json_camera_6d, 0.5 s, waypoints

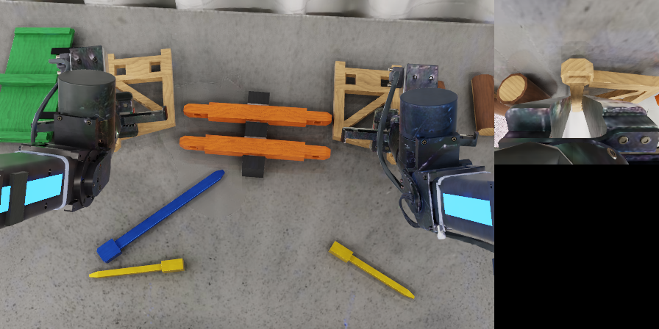R 211 -66 888, 3 -42 91, -100 -7 0, 14. L -192 -84 881, -6 -40 91, -100 9 -2, 14. Camera 834, 0 -35 -94
{"right": {"position": [0.211, -0.066, 0.888], "rotation": [-0.061, 0.905, 0.420, -0.998, -0.070, 0.004], "gripper": 0.014}, "left": {"position": [-0.192, -0.084, 0.881], "rotation": [0.076, 0.911, 0.405, -0.995, 0.094, -0.023], "gripper": 0.014}}

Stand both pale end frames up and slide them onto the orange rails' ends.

{"right": {"position": [0.209, -0.053, 0.825], "rotation": [-0.473, 0.873, 0.115, -0.880, -0.462, -0.114], "gripper": 0.000}, "left": {"position": [-0.191, -0.090, 0.820], "rotation": [0.516, 0.856, 0.007, -0.854, 0.514, 0.081], "gripper": 0.000}}
